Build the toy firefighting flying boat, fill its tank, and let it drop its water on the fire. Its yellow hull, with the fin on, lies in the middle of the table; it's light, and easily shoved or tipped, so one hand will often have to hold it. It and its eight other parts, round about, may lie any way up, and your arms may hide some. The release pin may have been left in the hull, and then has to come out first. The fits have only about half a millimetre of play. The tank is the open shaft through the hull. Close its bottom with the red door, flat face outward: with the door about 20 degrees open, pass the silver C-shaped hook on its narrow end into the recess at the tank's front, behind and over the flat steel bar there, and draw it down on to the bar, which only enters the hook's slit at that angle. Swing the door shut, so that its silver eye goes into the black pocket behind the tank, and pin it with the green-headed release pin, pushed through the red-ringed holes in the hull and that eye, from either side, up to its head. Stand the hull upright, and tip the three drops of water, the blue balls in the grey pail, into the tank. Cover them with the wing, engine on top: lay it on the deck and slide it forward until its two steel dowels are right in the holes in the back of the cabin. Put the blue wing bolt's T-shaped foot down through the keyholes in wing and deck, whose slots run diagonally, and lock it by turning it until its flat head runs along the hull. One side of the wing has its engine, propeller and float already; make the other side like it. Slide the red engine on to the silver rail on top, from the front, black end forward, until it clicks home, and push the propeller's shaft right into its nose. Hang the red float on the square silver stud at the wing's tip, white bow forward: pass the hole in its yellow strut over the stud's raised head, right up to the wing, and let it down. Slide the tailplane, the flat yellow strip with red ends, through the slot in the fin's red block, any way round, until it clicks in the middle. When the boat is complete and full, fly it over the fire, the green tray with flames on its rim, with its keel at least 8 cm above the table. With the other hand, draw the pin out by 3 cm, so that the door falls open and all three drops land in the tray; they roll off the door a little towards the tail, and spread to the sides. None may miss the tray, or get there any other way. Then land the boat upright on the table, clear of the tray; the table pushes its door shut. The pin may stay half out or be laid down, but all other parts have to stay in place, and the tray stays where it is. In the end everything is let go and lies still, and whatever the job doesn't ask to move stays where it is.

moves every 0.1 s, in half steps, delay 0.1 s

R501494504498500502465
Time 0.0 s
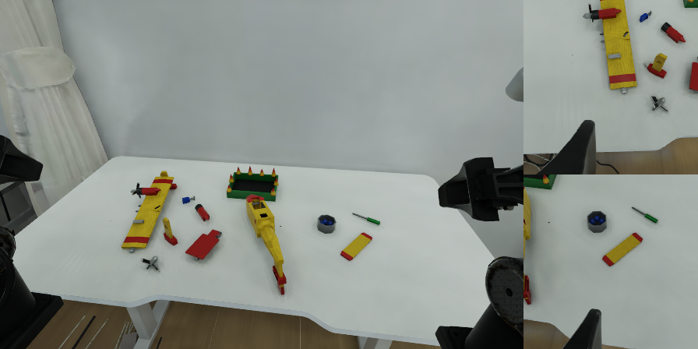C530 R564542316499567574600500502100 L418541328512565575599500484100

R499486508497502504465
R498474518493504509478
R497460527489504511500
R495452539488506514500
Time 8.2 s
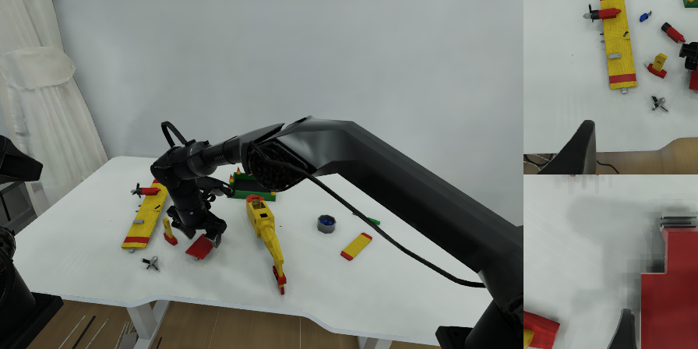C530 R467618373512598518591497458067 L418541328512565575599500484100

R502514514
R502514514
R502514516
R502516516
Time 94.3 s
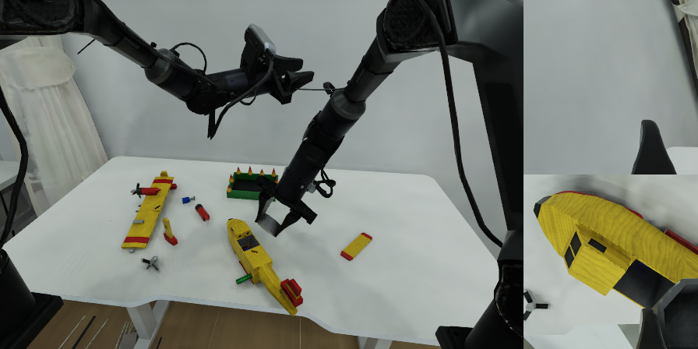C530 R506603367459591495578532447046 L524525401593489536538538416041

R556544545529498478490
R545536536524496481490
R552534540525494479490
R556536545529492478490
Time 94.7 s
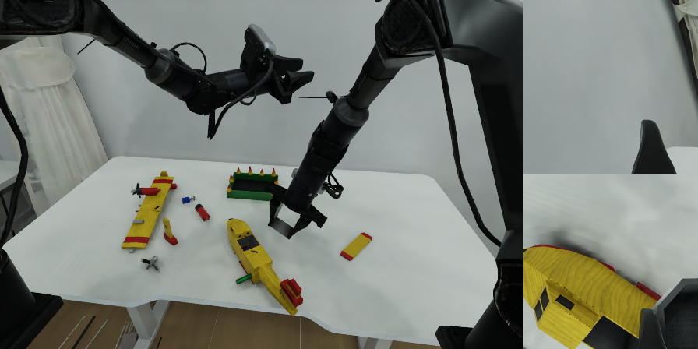C530 R513609370467594503582530451046 L524525401593489536538538416041

R565538548533492476490
R569538553537490473490
R567532552537488473490
R563528552537486473490
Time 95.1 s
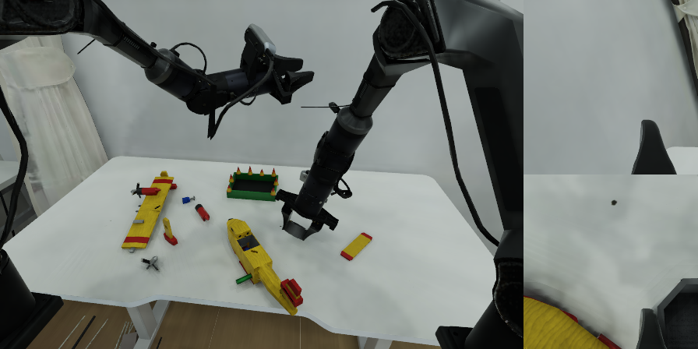C530 R523615376479596516588526459046 L524525401593489536538538416041

R559522551537484475490
R555518549537484477490
R551512550537484477490
R549508548537482477490
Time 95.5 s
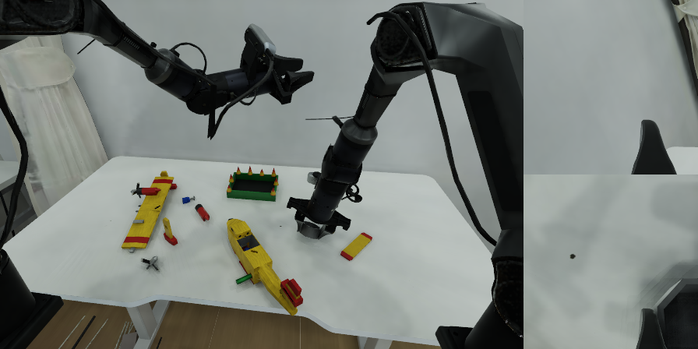C530 R533619381489595530594520471046 L524525401593489536538538416041

R544504547538480479490
R540500545536482481490
R534496544536480481490
R528492543538480483490
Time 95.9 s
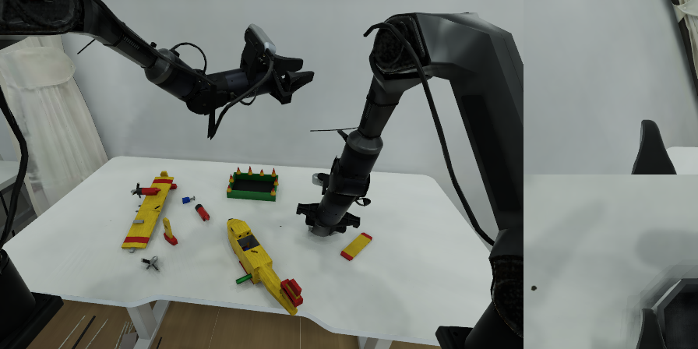C530 R540621386495590544598513483046 L524525401593489536538538416041

R523488539538476483490
R517484538538474485490
R511482535537474487490
R506480531537476487490
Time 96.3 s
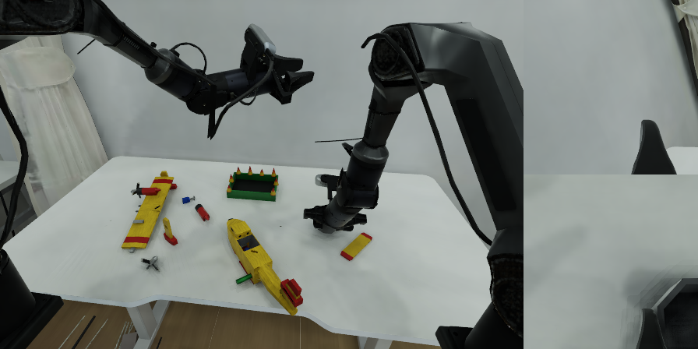C530 R544620390497582557600507496046 L524525401593489536538538416041

R499486526531480490490
R497490525528482494490
R495498521520488497490
R492502517514492500490
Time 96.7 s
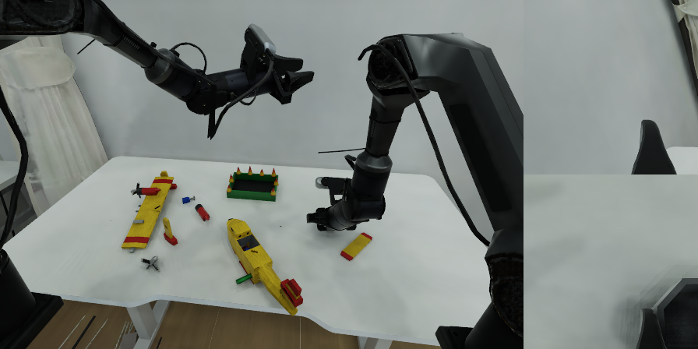C530 R545620392495576565600502505046 L524525401593489536538538416041

R492504515510494501490
R490504517510496501490
R490502519512496502490
R489498524512496502490
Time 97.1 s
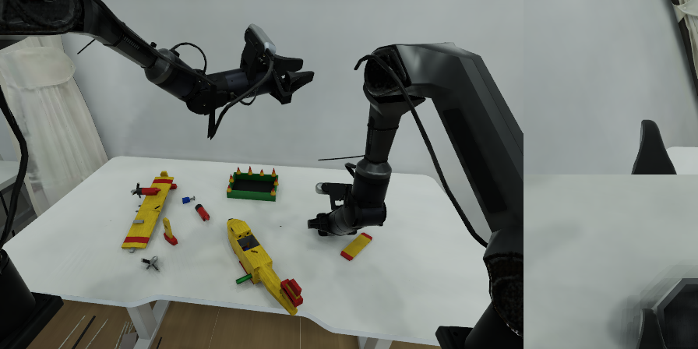C530 R546623391495576565600501506046 L524525401593489536538538416041

R489496522510496503490
R490498517508496503490
R490498515508496503490
R490498513506498501490
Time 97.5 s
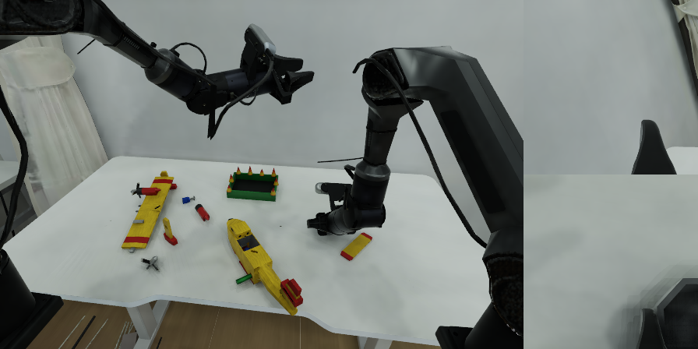C530 R545623392495574567600501507046 L524525401593489536538538416041

R492498513506498501490
R491500511506498501490
R491500509
R493500505
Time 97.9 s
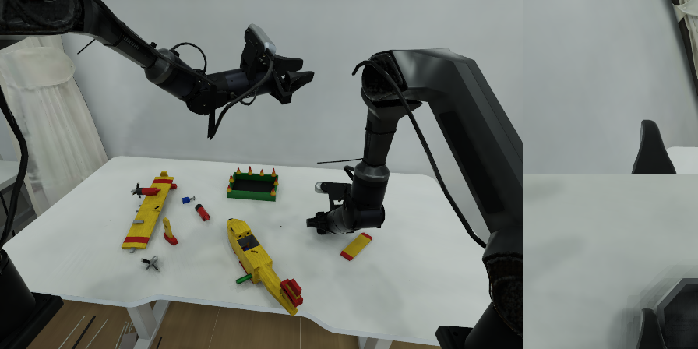C530 R545623393494573569600501507046 L524525401593489536538538416041

R496500501
hold
hold
R498500498500498500514
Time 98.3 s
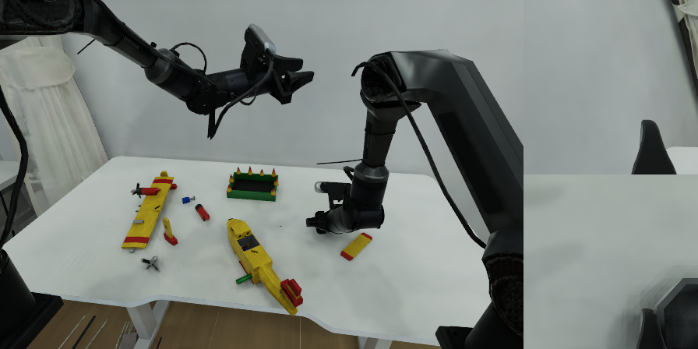C530 R545623394494572569600501507046 L524525401593489536538538416041

R498500498498498500512
R498500498498500500511
R498496502
R501494504
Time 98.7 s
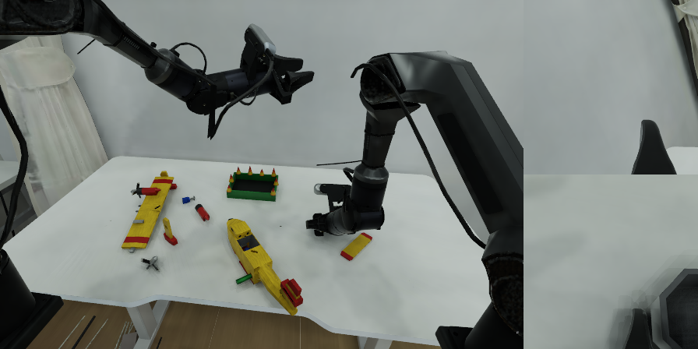C530 R544624393494573568600501508056 L524525401593489536538538416041

R501494504
R502486500 L497504504498498500535
R503480494 L491510509496496501535
R503470479 L480520517492492503521
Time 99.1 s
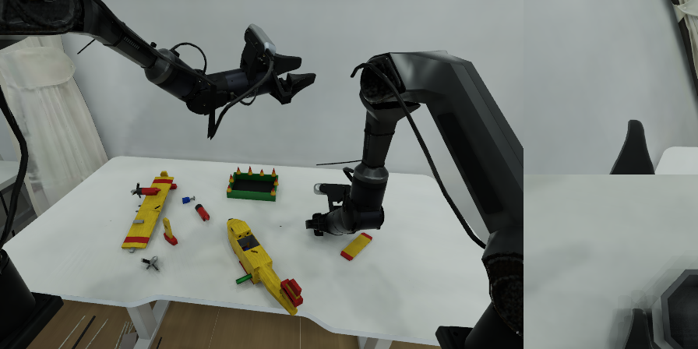C530 R544623394493573569600501508056 L524526401593489536538538415072

R506464465 L473528524488490504500
R515466460496508503500 L465534529486486504500
R524466465497514504500 L462536531484486504500
R532476470493522509500 L457540530484484504500
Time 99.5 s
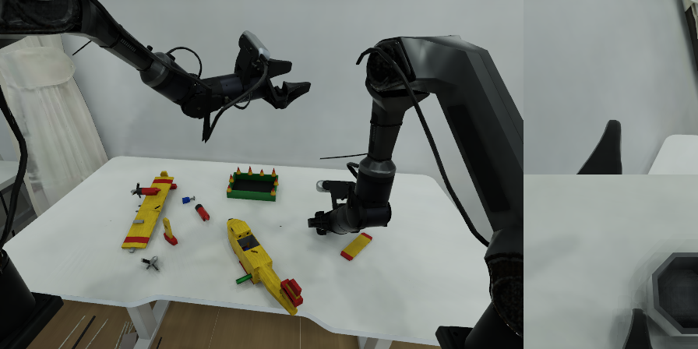C530 R545618388494574567600502506056 L519530404591493541541534415075

R539484473487528512500 L457540530484484504500
R543492472484532514491 L457540528484484504500
R549496471482534514491 L457540528484484504500
R548498467482534514493 L455540526484484504500
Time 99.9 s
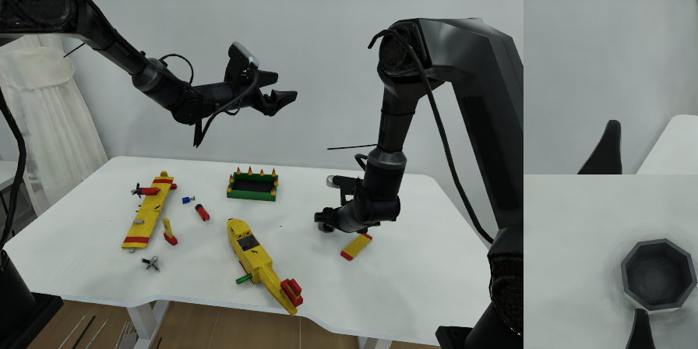C530 R550616384498578562599509492049 L513536408588498548547529416075

R546496466482534514500 L455540526484484504500
R544496464482536514500 L455540524484484504500
R542496464482536514500 L454540522484484504500
R539496463482536514500 L452540520482484504500
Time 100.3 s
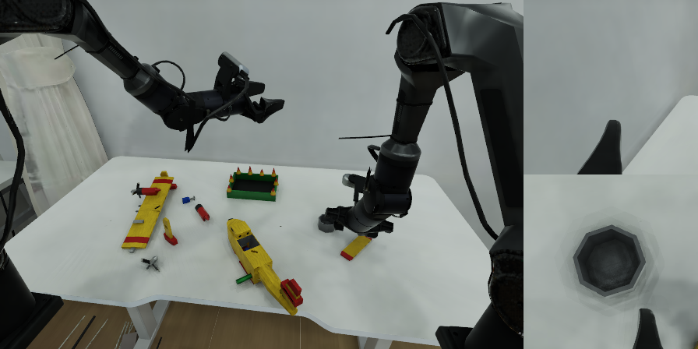C530 R556615379502584555595515474048 L506543411584504555552524418075

R536498463482536514500 L452540518482484504500
R530502464482536514500 L452540516484484504500
R524504465482536514500 L452540516484484504500
R516508466482536514500 L451540514484484504500
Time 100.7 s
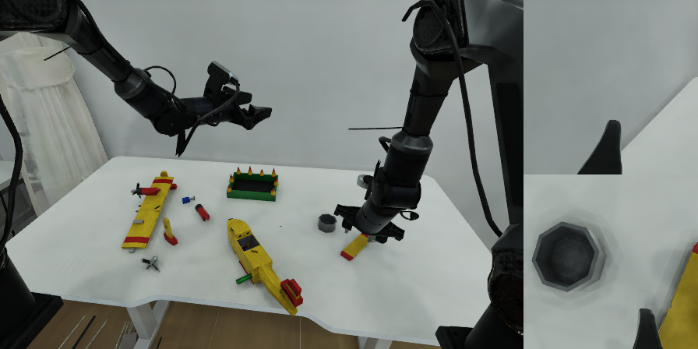C530 R560615374505589545588518455048 L498548413579510560558519421075

R512510466482536516500 L451540514484484504500
R508510469484536516500 L449540513484482504500
R507510473484536516500 L449540511482482504500
R503508475484536514500 L449540509484484504500
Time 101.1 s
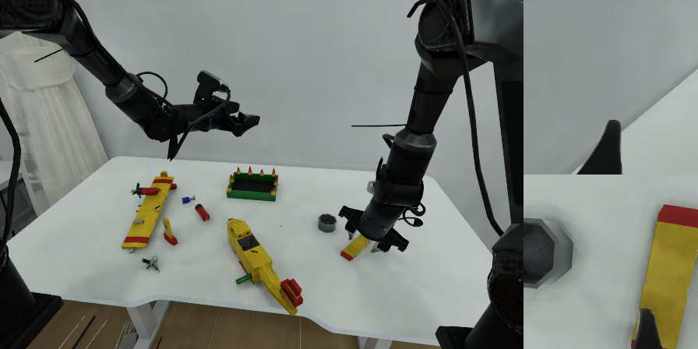C530 R561618368505593535577519439048 L491554414574517566564514425075

R501506478486536514500 L448542507484484504500
R499504478486536514500 L448542505484484502500
R497504478486536514500 L448540503484484502500
R495504478486538514500 L450538502484482502500
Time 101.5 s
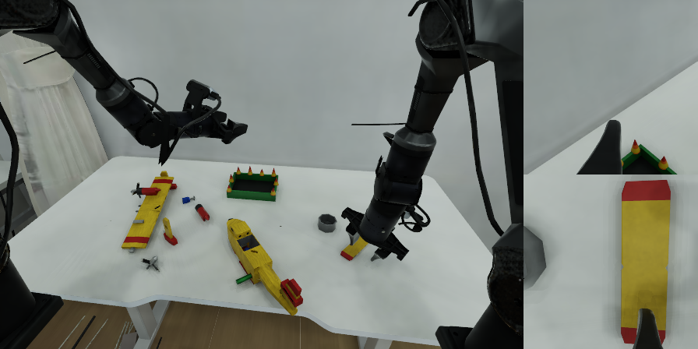C530 R561619364504596526563518424048 L483560414568523569569510429075

R495504478486538514500 L450538501484482502500
R493502477484538514500 L447540499482482504500
R491500477484536514500 L447540497482484504500
R489500477484538514500 L447540497484484504500
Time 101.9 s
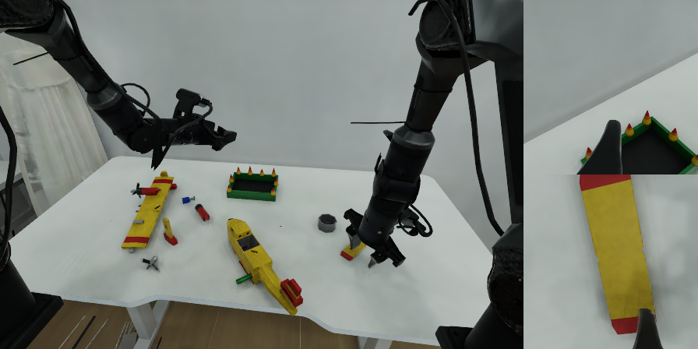C530 R559620360502598518546515412048 L475566414562530573575506434075

R489500477484538514500 L447540495484484502500
R487498477484538514500 L447540493484482502500
R485498478483538512500 L448538491484482502500
R483496478483536512500 L448538489484484502500
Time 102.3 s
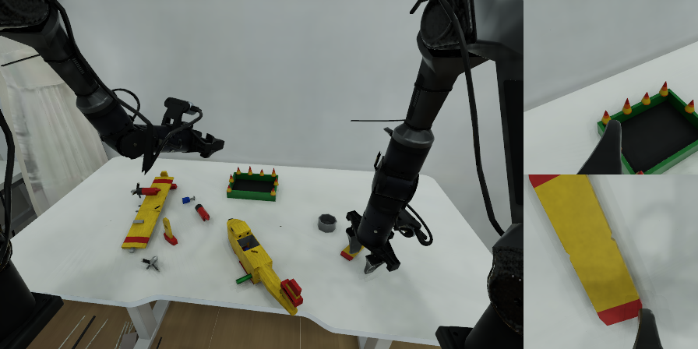C530 R557620356498600509528509404048 L467571412555536575580502440075

R483496478483536512500 L448538489484484504500
R481494478483534512500 L448538487482484504500
R479494479483534512500 L448538485482482502500
R477492479481536513500 L447538483482482502500
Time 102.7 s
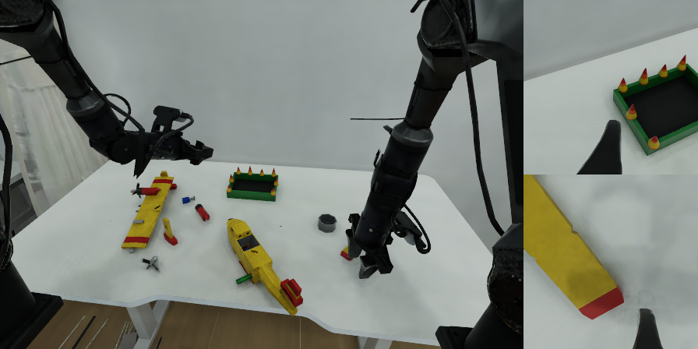C530 R554620352493600501510502400048 L459577410548543576585499447075

R477490479481536513500 L449538480484482502500
R475488479481536513500 L449536478484482502500
R475488481481536513500 L449536476484482502500
R473488481479536513500 L451534476484484502500
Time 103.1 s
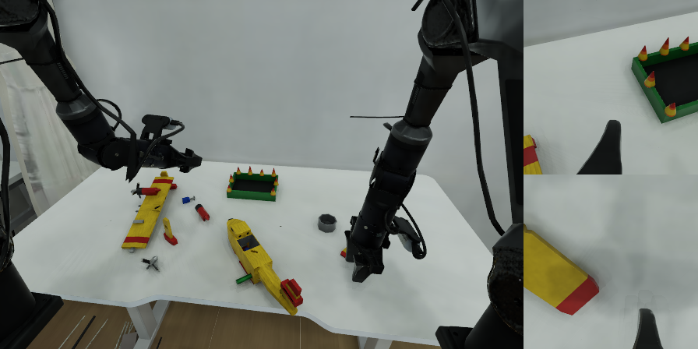C530 R550619348487599493492492401048 L452582407541549577589496455075

R471486482479536513500 L450534474482484502500
R471484482479536513500 L450534472482484502500
R471484482479536513500 L452536470482482502500
R469482482477536513500 L451536468482482502500
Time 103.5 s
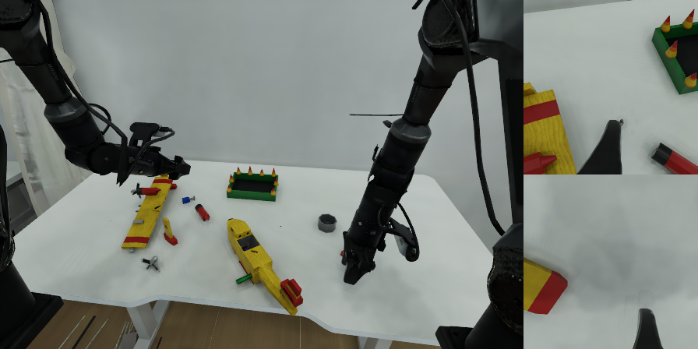C530 R546617345480597486475481405048 L444586403535556576592493462075

R468480484477536513500 L451534466482482502500
R466478484477534513500 L453532466484482502500
R464478485477534513500 L453532464484482502500
R460480487476534513500 L457536465484484502500
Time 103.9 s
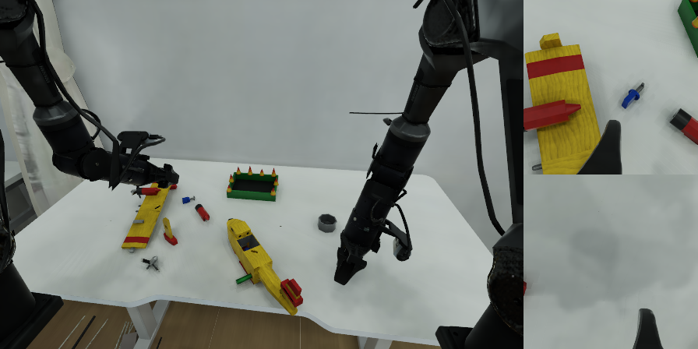C530 R540615342471593479461469413048 L437591397527562574596492472075

R456482490476534513500 L459538467484486502500
R451486492476532513500 L464544470486486502500
R444490491474532514500 L468552472486488502500
R438494492472532514500 L470556472488488502500
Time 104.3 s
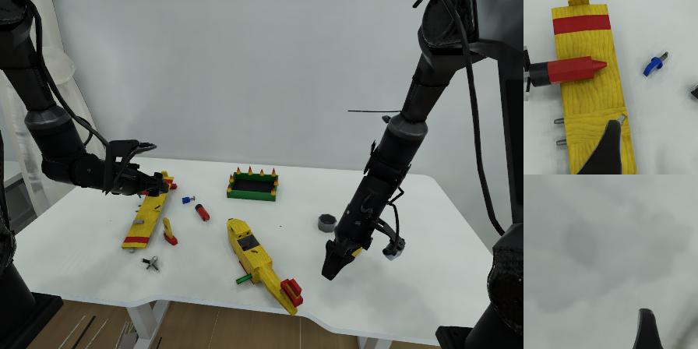C530 R534612342462589475449457425048 L432596393522567571597491479075

R436494492472532514500 L470556474490488501500
R437492494472530514500 L470554474490490503500
R435490494470530516500 L472554471490490503500
R439490496472528516500 L472550471490490503500
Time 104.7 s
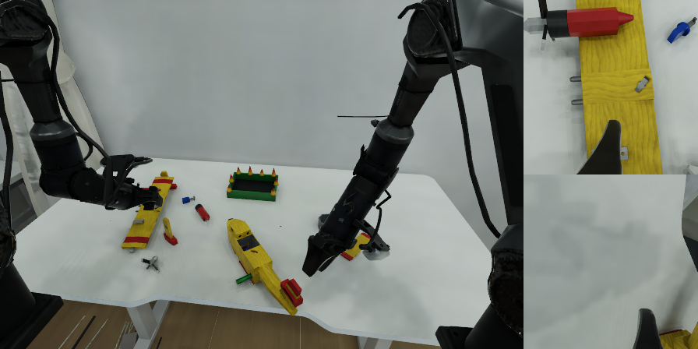C530 R524611342452583471441445441048 L428604389517570569598490485075

R445490495474526514500 L474544473492490503500
R453490494477522511500 L479536477493492505500
R459490495481518509500 L481530478493494505500
R467492494483514508500 L483526480494496503500
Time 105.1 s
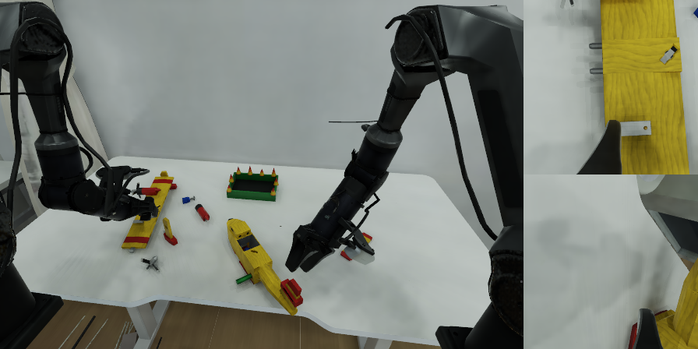C530 R516610343445577469438437454048 L425609387513573567599491490075

R471494496485512508500 L487524481494496503500
R475494495485510508500 L488522483494496503500
R477494495487510508500 L490520483494498503500
R477494495487510508500 L490520483494498503500
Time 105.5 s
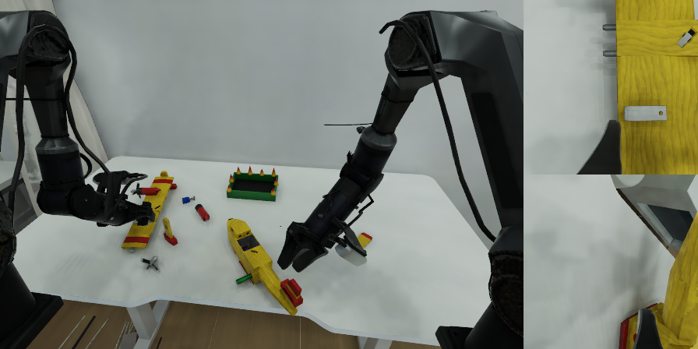C530 R513610343441574468438433460048 L423611385512574566599491492075

R477494495487508506500 L490518483
R481494494489506506500 L492514487
R487494494492504503500 L494512489
R493496493494504503500 L497510490
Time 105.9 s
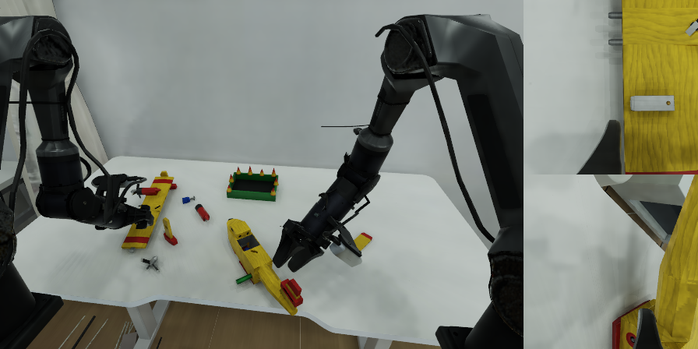C530 R511609343439572467438431464048 L422613384511574566599491493075

R493496495494504503500 L497508490
R495496495494504503500 L497508490
R495496493494502503500 L497508490
R495498493494502503500 L497508492
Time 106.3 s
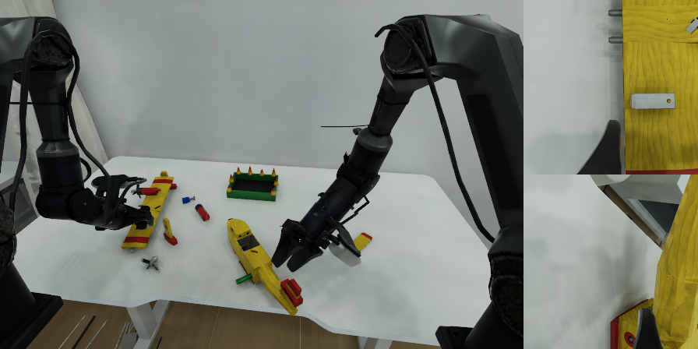C530 R511609343439572467438430465048 L422613384511575565599492492075

R497500494 L497504494
hold
hold
hold
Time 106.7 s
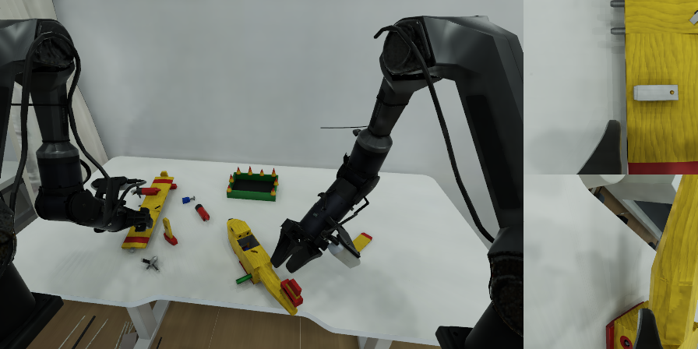C530 R510609342438571466438429466048 L422614383511575565599492493075

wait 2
R489512495 L502514514
R481524490 L505524522
R476528489 L506528529
R483524494 L504520530
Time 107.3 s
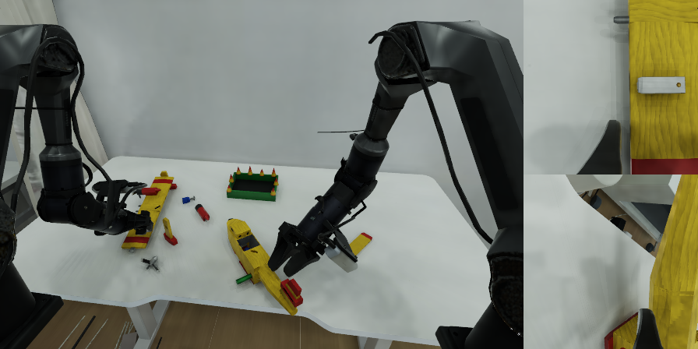C530 R508611340437569465438428469048 L422617384510576564599492493075

R486522500506498499500 L505516526502498500500
R488520502508498499500 L507516521
R490520501508498497500 L507516521
R490518503506498497500 L507514519
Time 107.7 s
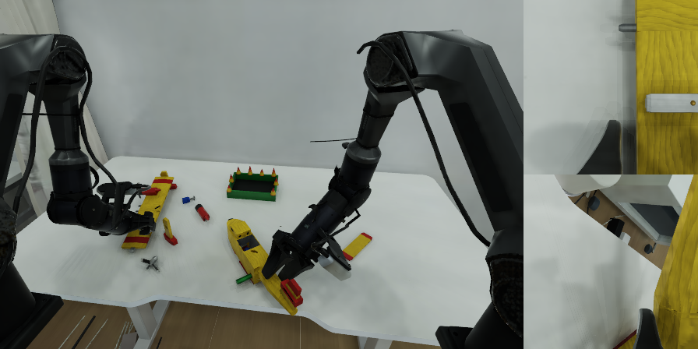C530 R505614339437569465438428469048 L422620386509576564600493494075

R492516501506498497500 L506512517
R492516501506498499500 L508512517
R490516503506498499500 L508514517
R495512505506498499500 L508510513
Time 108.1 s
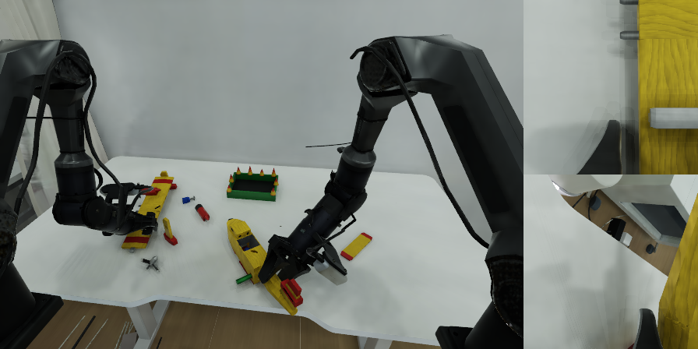C530 R504616338437569465438428469048 L422622389509575565600493494075

R499508506506498497500 L505508507
R501506508506498497500 L504504503
R501506508506498497500 L504504503
R501504508506498499500 L505502505
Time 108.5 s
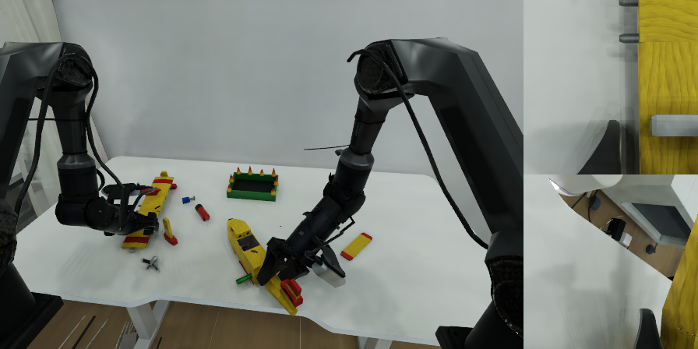C530 R503616338437570465438428469048 L422622389509576565600493494075

R501504508506498499500 L505502505
R501504506 L504502503
R501502504 L504500501
hold
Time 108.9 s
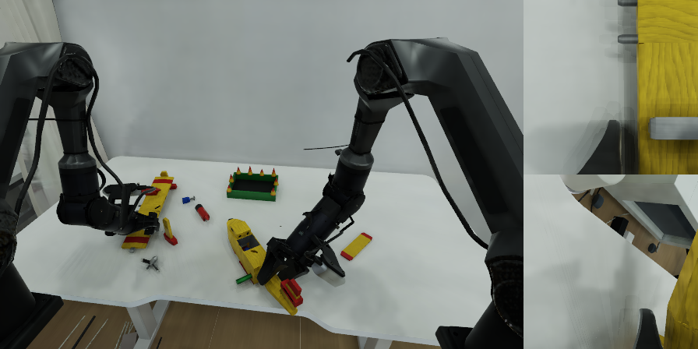C530 R503617339438571466438429467048 L423623389509576564600493494075

hold
hold
hold
R500500500500500500460 L500500502500500500460
R500500500500500500460 L500500502500500500460
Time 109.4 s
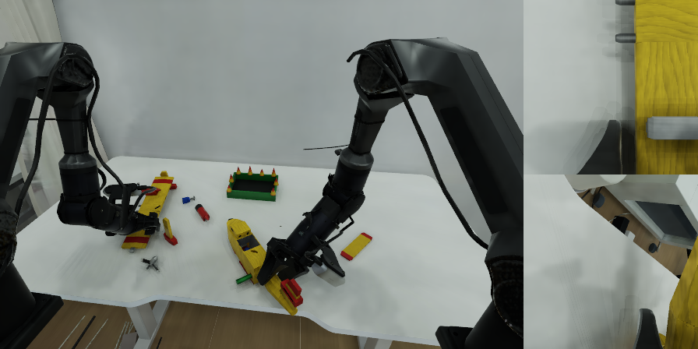C530 R503617339438571467438429467034 L423623389510576564600493494061

R500500500500500500467 L500500502500500500460
R500500500500500500471 L500500500500500500460
R500500500500500500471 L500500500500500500460
R500500500500500500471 L500500500500500500460
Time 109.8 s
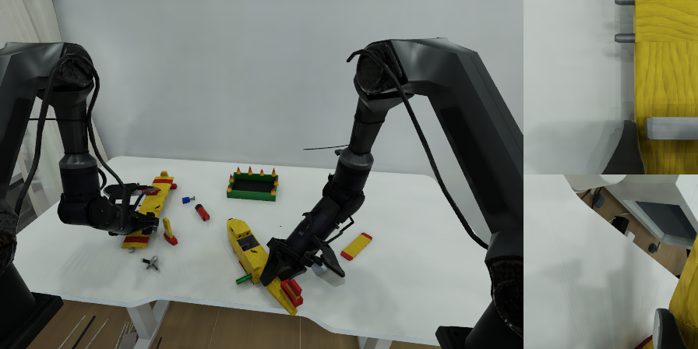C530 R503617339438571466438429467030 L423623389510576564600493494060

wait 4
L500492498
L501484494
L505466495498502500490
L510448501
L521432505500508500490
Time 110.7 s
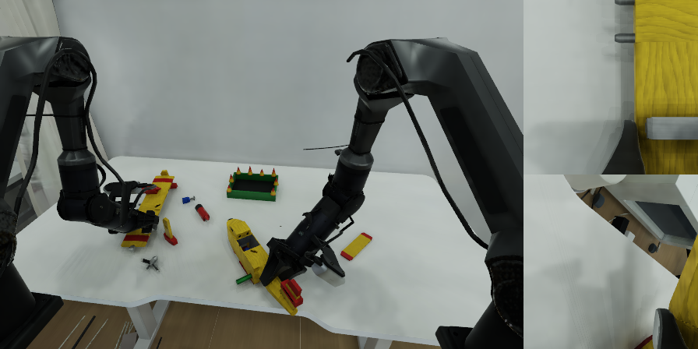C530 R503617339438571466438429467030 L424619389510577563600493493060

L529424506500512500490
L536422501500514500490
L544422496500516502490
L547422490498518502490
